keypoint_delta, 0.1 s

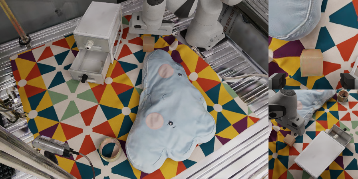R 78 732 732, 0 96 28, -100 -2 4, 78. Camera 869, 1 87 50, 100 -1 0

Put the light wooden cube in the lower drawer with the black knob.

R497504500496500501505501502
